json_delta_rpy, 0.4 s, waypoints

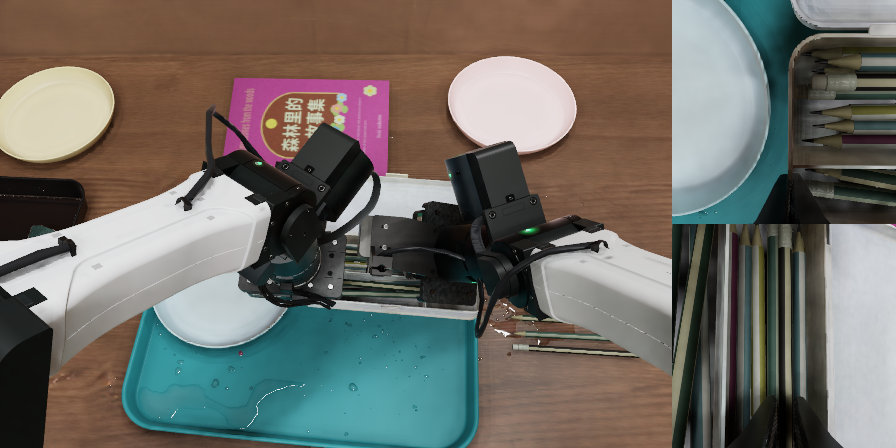R 348 -56 88, 40 47 -79, 91 -6 42, 10. L 312 61 91, 23 1 -97, -6 -100 -2, 2. Camera 1 -14 729, 52 5 -85, 4 -100 -4

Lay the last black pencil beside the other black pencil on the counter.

{"right": {"position": {"x": 1.3, "y": 0.2, "z": -1.3}, "rotation": {"roll": 0.0, "pitch": 0.1, "yaw": 0.1}, "grip": 0.10}, "left": {"position": {"x": 0.0, "y": 0.1, "z": 0.0}, "rotation": {"roll": 0.1, "pitch": 0.0, "yaw": 0.0}, "grip": 0.00}}
